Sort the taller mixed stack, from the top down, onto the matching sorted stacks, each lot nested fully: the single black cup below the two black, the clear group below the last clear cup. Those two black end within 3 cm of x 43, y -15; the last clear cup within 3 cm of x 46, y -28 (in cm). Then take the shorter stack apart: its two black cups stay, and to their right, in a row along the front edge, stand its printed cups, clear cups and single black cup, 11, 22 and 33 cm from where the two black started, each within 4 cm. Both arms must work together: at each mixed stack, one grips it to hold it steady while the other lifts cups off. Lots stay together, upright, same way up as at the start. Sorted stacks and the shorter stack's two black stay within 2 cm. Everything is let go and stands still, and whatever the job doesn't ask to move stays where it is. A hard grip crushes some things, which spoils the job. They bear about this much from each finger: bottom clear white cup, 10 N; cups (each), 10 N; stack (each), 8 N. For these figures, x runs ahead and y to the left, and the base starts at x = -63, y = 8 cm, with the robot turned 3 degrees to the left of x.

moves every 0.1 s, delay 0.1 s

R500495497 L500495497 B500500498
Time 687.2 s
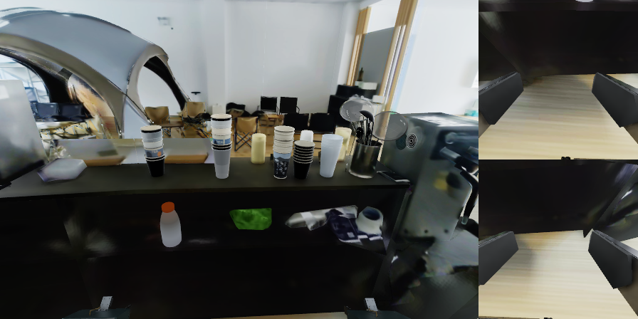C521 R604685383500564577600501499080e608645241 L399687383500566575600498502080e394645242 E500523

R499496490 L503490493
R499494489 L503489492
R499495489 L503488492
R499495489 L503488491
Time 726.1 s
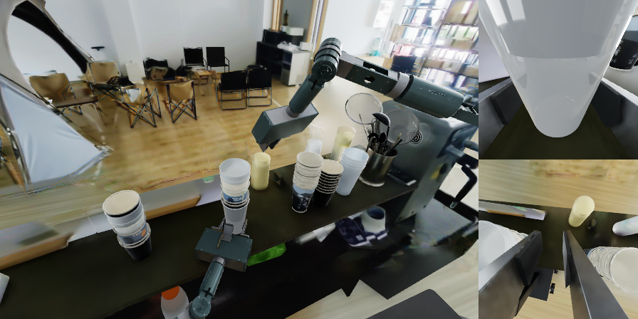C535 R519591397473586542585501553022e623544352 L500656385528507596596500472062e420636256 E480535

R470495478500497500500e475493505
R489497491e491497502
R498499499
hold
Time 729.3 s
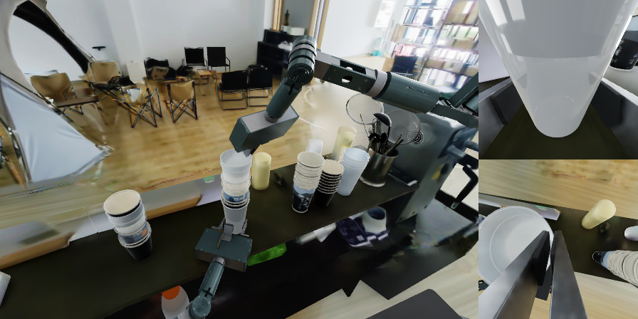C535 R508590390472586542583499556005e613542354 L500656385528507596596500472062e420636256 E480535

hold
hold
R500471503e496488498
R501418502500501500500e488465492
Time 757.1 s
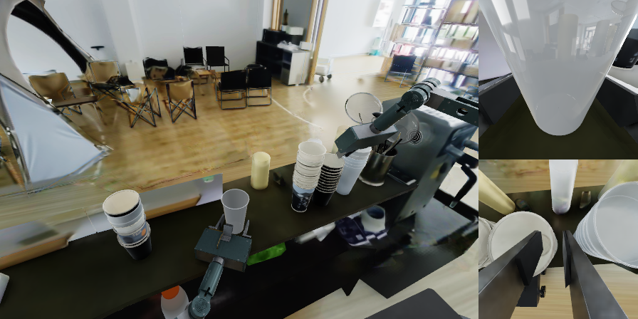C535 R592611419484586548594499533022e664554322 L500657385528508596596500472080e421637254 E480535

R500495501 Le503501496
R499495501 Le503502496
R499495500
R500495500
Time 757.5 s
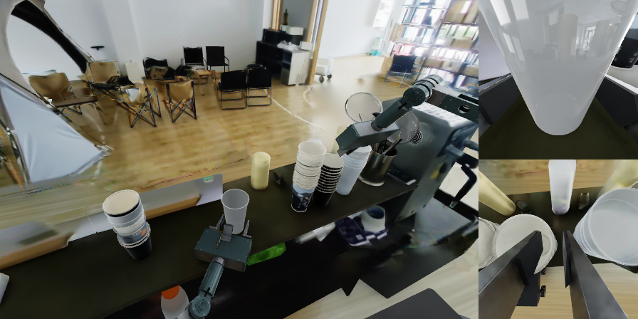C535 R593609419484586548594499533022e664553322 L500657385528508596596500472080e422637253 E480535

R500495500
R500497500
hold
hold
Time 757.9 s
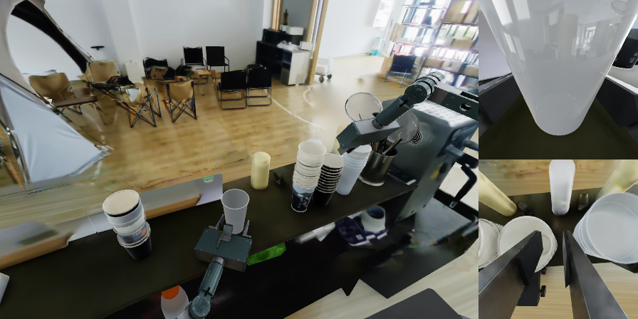C535 R593608419484586548594499533022e663553322 L500657385528508596596500472080e422637253 E480535

hold
R499492501e499498502
R498472501e496494504
R496447500e493489507
R495427496501501501500e491484508
R495416489e490479508
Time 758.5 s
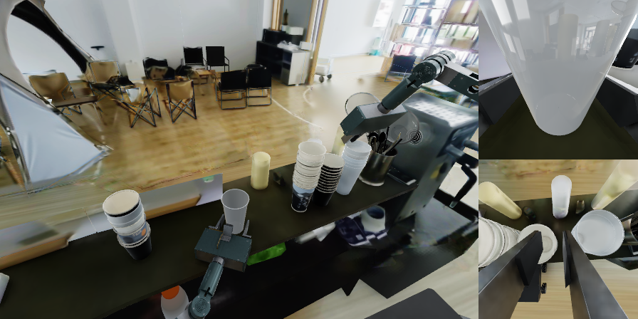C535 R593592418484587548595499532022e662550324 L500657385528508596596500472080e422637253 E480535

R496415481e489477507
R498423477e490478505
R499440478501499500500e492481503
R499462485e495487501
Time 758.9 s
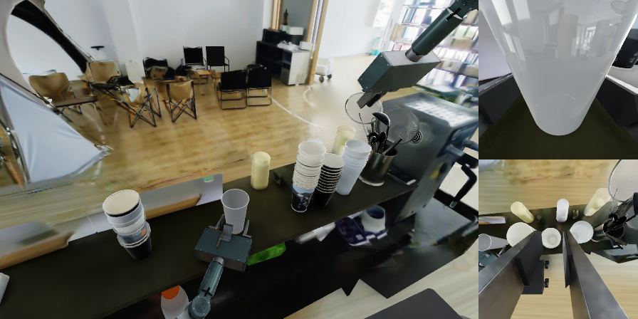C535 R592559409484586548595499532022e658541326 L500657385528508596596500472080e422637253 E480535

R499484495e498495500
R500496499
hold
hold
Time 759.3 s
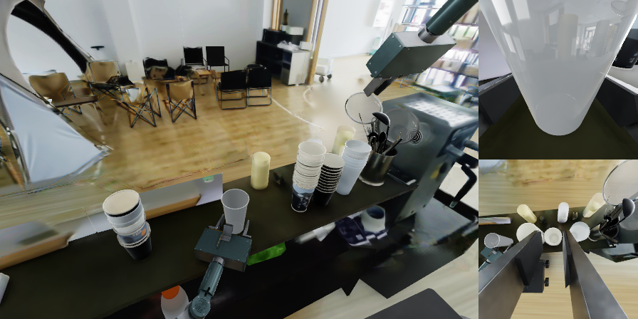C535 R592552406484586549595499532022e656539327 L500657385528508596596500472080e422637253 E480535

hold
R489508504500500499500e495500506
R461530513500499496500e481500520
R425559518501497494500e464503535
R395586510502494493500e448512546
R377605490501489496500e437523549
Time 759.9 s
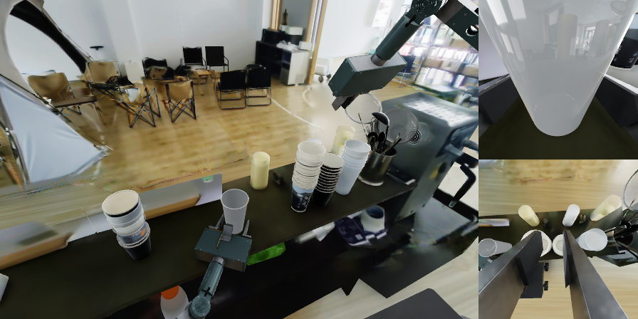C535 R569569413488586550594494534022e646541337 L500657385528508596596500472080e422637253 E480535

R373612464499486500500e434534543
R385604442497485504500e437539533
R407584434495485506500e449538522
R446551451495491503500e468525511
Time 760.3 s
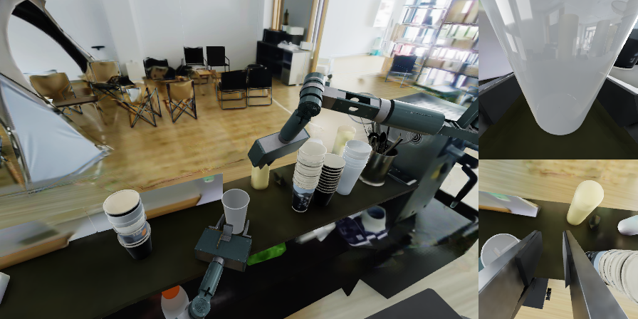C535 R517613397475586545585497552022e621552353 L500657385528508596596500472080e422637253 E480535

R480520479498497501500e486510504
R497504496
hold
hold
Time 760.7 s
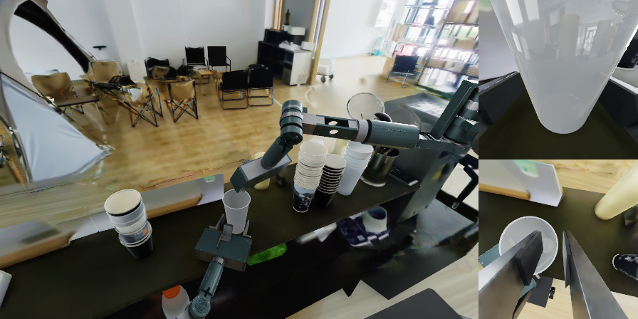C535 R508622388471586542582500557022e614558356 L500657385528508596596500472080e422637253 E480535

hold
R500507501e501504500
R501522502e501510500
R502527500e501511500
R502513499e501506500
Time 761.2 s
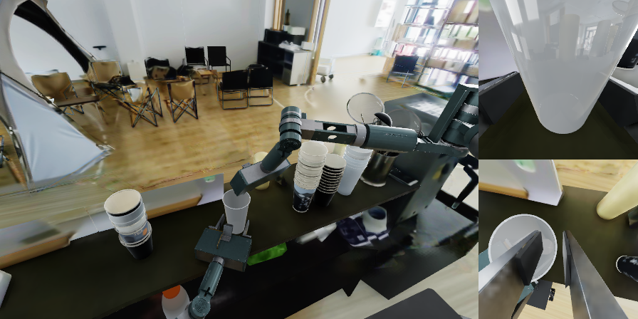C535 R508627389471586542582500557022e614560356 L500657385528508596596500472080e422637253 E480535

R501502500
hold
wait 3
R501498500
R501498500500500500484
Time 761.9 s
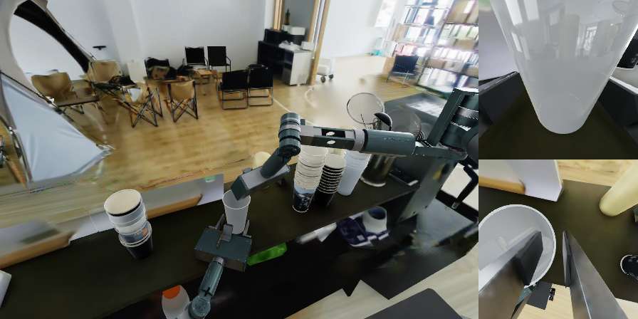C535 R508630389471586542582500557022e615562356 L500657385528508596596500472080e422637253 E480535

R501499500500500500484
hold
hold
hold
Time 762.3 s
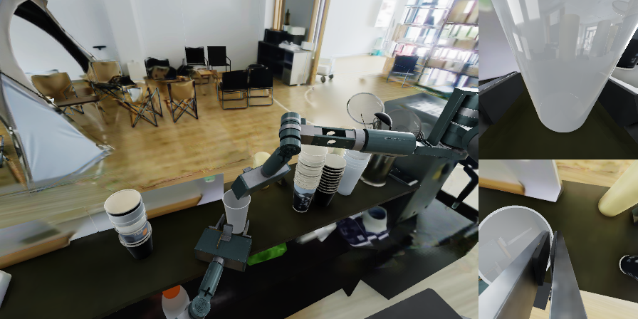C535 R509630389471586542583500556005e615561356 L500657385528508596596500472080e422637253 E480535

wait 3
R500494500
R500488500
R500485501
R500486501
R500486500
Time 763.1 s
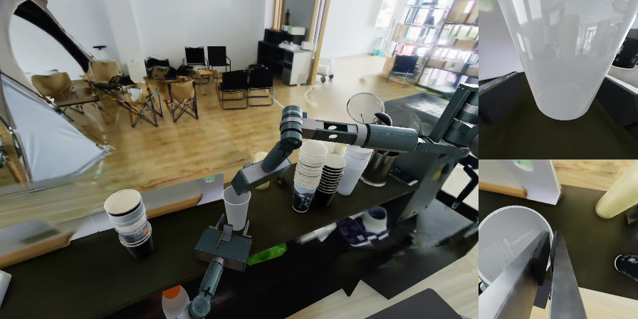C535 R509625389471586542583500556005e615560356 L500657385528508596596500472080e422637253 E480535

R500487500
R500493500
hold
hold
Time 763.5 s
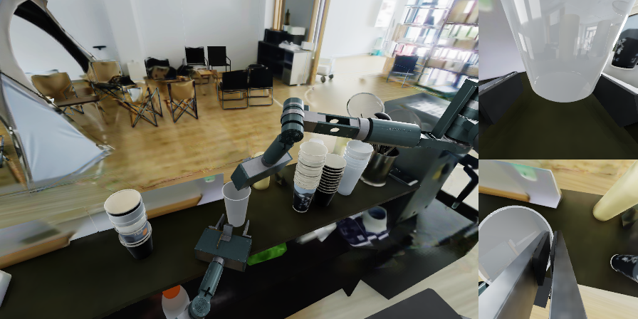C535 R508621389471586542583500556005e615557356 L500657385528508596596500472080e422637253 E480535

hold
R501484501e501493499
R505444501500502500500e502475498
R509403495e503457494
R512382484e504448490
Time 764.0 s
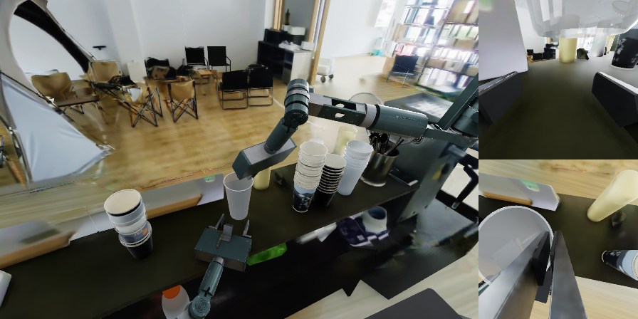C535 R511605388473587542583500555005e615551355 L500657385528508596596500472080e422637253 E480535

R515391475501499501500e505452488
R513430479501498501500e505469490
R505470491e503487495
R501494499
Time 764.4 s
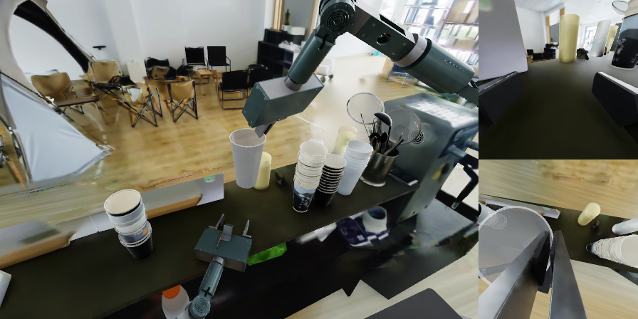C535 R515569380471586542582500557005e617535351 L500657385528508596596500472080e422637253 E480535

hold
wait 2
R516494519501506500500e508499497
R564479564503522500500e530497489
R629465601505541500500e553497478
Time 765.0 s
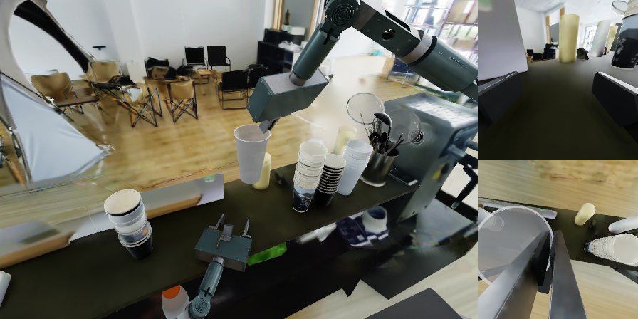C535 R523566387475586545587499549005e620534350 L500657385528508596596500472080e422637253 E480535

R591477564503528500500e536499484
R616479551500531501500e539501478
R681478555498546502500e556505466
R625488529499531503500e539505475
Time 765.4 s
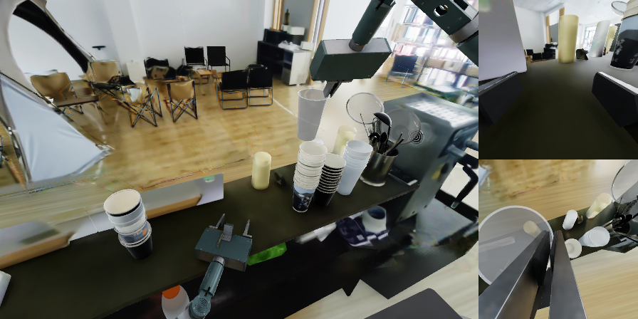C535 R577555418503584554600498497005e638534341 L500656385528508596596500472080e422637253 E480535

R598497505498523502500e529506479
R591500501497522502500e524506482
R546501499498511502500e512503490
R507500499
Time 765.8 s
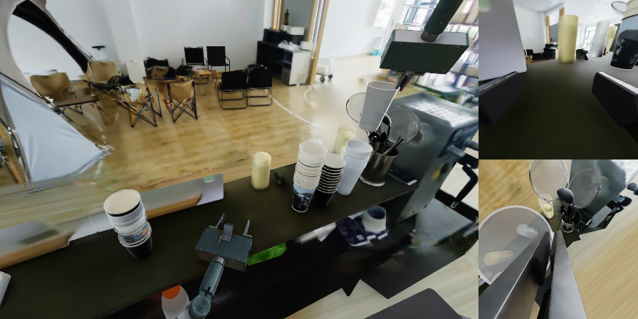C535 R621554421520586547592500461005e651537331 L501656385528508596596500472080e422637253 E480535

hold
hold
hold
R500512505e502504500
R501542513501501499500e508515498
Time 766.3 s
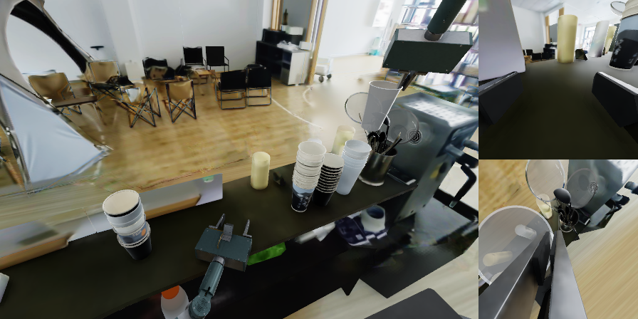C535 R621554422519586547592501461005e652538331 L500656385528508596596500472080e422637253 E480535

R502576516e514525495
R503594510e517528491
R503590502498499500500e516525489
R502561496e511516492
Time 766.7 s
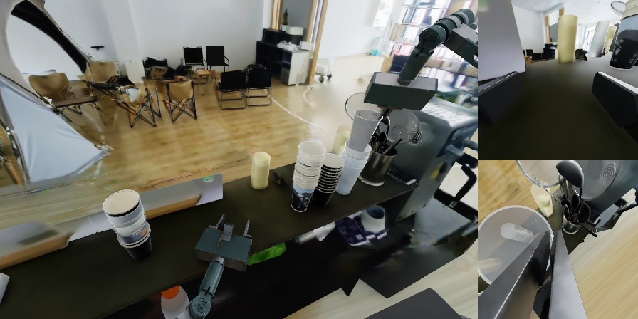C535 R621585428520585548592501462005e657546329 L500656385528508596596500472080e422637253 E480535

R502525496e504506497
R500505499
hold
hold
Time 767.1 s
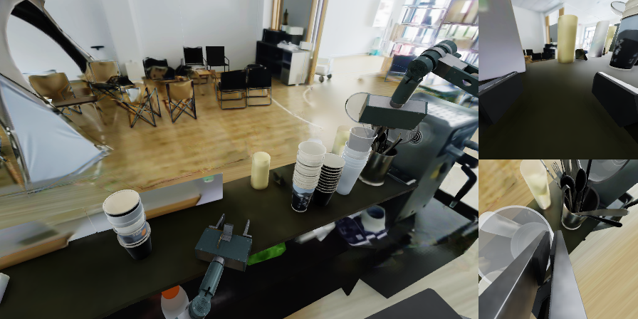C535 R621596427519586547593500462005e659549327 L500656385528508596596500472080e422637253 E480535

hold
R500506500
R500512500
R500514500
R500514500
R500514500
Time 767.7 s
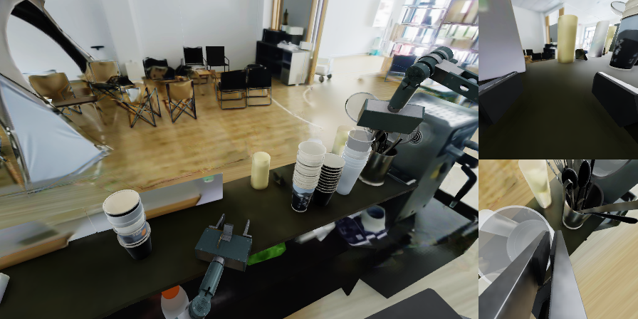C535 R621600427519586547593501462005e660550327 L500656385528508596596500472080e422637253 E480535

R500514499
R500510499
R500507500
R500508500
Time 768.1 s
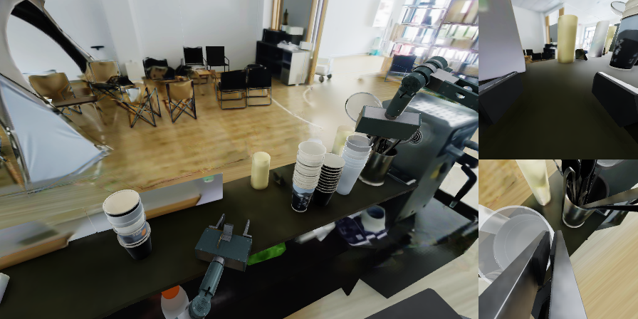C535 R621605427519586547593501462005e660551326 L500656385528508596596500472080e422637253 E480535

R501505500499500500513
R500501500500500500513
hold
hold
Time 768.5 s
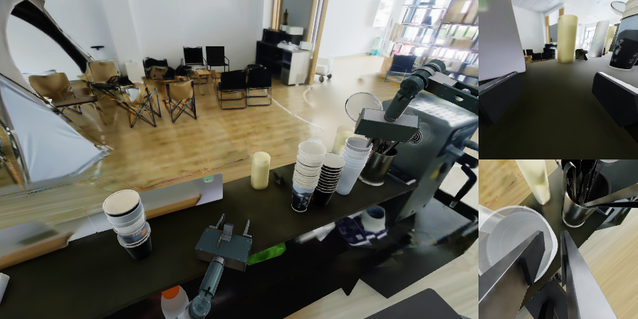C535 R621607427519586547593501462017e660552326 L500656385528508596596500472080e422637253 E480535

hold
hold
R500494500500500500506
R500488500500500500506
R500486500
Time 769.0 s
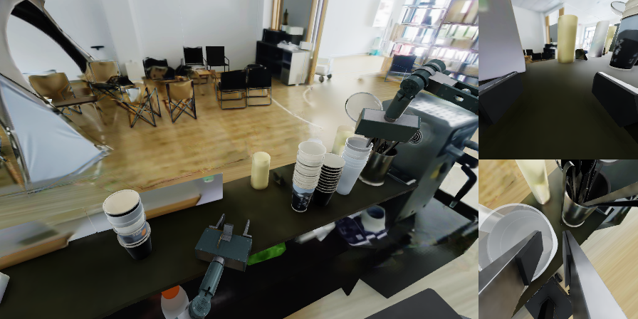C535 R621606426519586547592500462022e660551326 L500656385528508596596500472080e422637253 E480535

R500485501
R499486501
R499489500
R499488500
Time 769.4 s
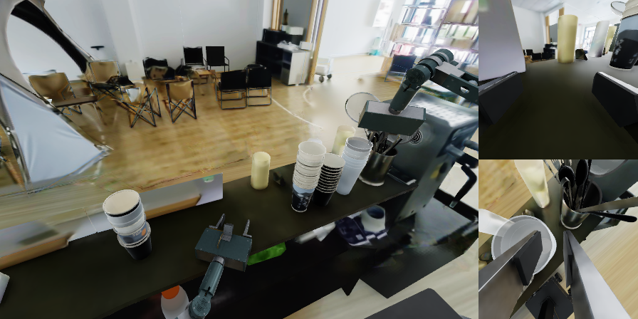C535 R622600426520586547592500461023e660550326 L500656385528508596596500472080e422637253 E480535

R500486501
R499486501
R499486500
R499485500
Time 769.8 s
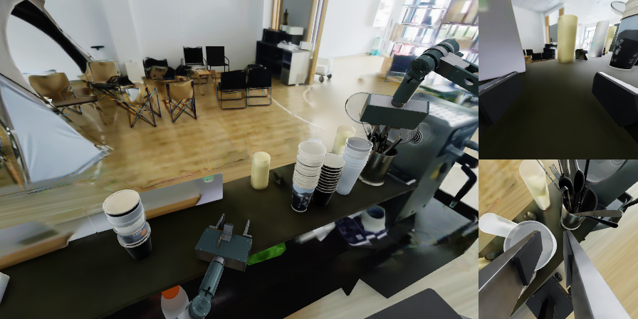C535 R622594426520586547592500461023e659549327 L500656385528508596596500472080e422637253 E480535

R499489501
R499495501
hold
hold
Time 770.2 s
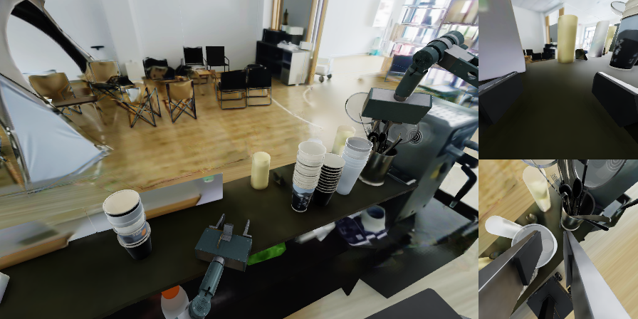C535 R622591426520586547592500461023e659548327 L500656385528508596596500472080e422638251 E480535

hold
L502501486e498507488
L507502456e498520461
L510501434e500526439
L508502444e501519448
L503503474e500508475
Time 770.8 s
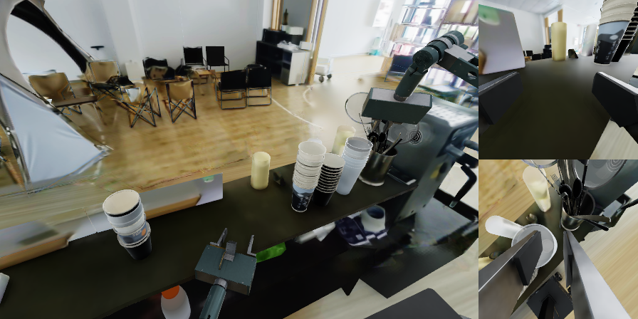C535 R622591427520586547592500462023e659548327 L503656366529507596596501471080e422645238 E480535

L500501494
hold
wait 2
L489503499500499500500e495502496
L460511494499494499500e483507482
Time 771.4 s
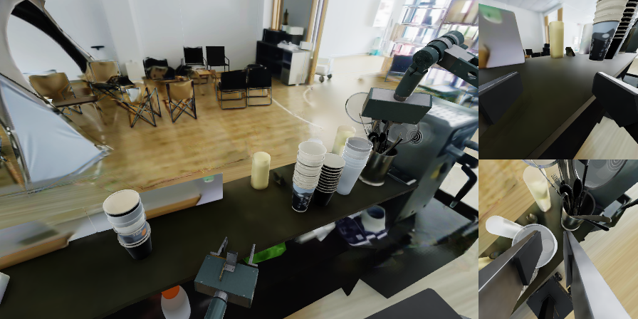C535 R622591426520586547592500462023e659548327 L503657362528508596596500472080e420647230 E480535

L425518485498489498500e470510464
L399520475498486498500e460510449
L386515468498484500500e455505442
L388504463499484501500e454499443
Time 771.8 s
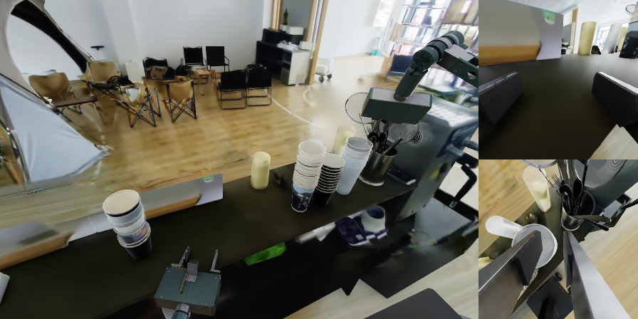C535 R622591427520586547592500462023e659548327 L471660357513507599599501487080e409650218 E480535

L500500500500500500500 B500500500
L500500500500500500500 B500500500
L483500494499496494500
R503500499 L486502496
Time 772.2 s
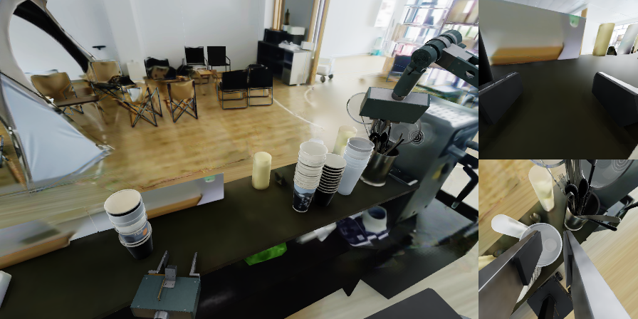C535 R621590426519586547593501462023e658548328 L456660353505507600600500495080e404650212 E480535

L503500500
hold
hold
L482497493500498500500e492499489
L443489476500493500500e475496466
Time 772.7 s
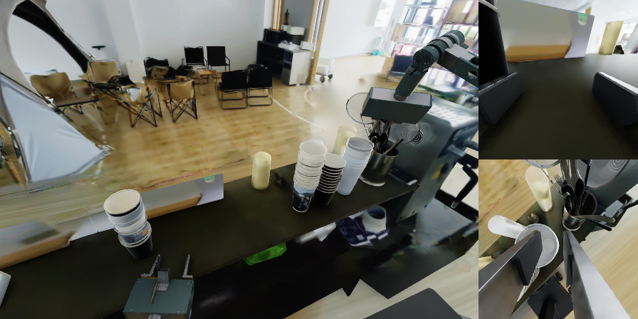C535 R621591426519586547592501462023e659548327 L453660352503507600600499497080e401650208 E480535

L418481462500491501500e463491450
L435482467500493502500e469490459
L475492486500497501500e488495484
L496499497
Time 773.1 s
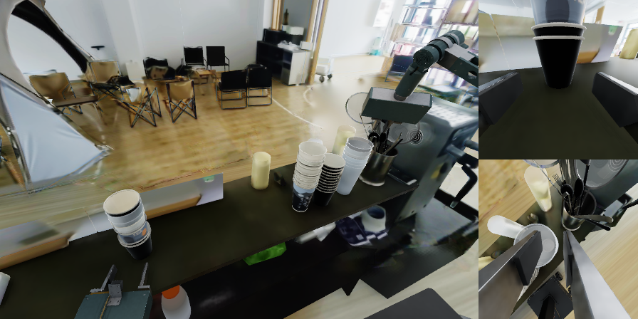C535 R621591427519586547592501462023e659548327 L427654340492507599600501508080e390647194 E480535

hold
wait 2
L500503513e502502512
L499509543e506506538
L498509565e510506558
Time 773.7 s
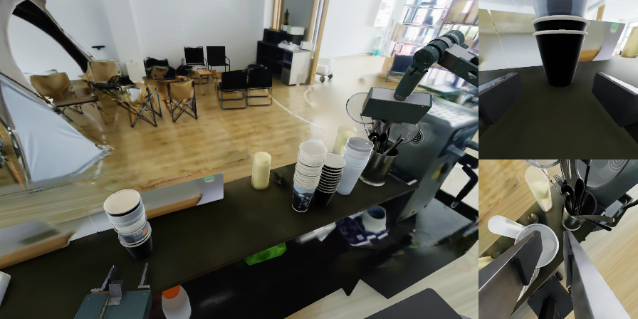C535 R621591427519586547592501462023e659548327 L427656344492508599600501508080e391648197 E480535

L498504553e508502548
L499498525e503500522
L499499505
hold
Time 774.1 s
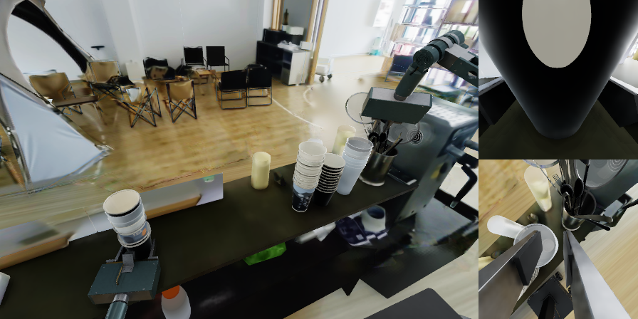C535 R621591426519586547592501462023e659548327 L426656362492507599600500508080e394649213 E480535

hold
hold
L500500500500500500487
L500500500500500500487
L500500500500500500495
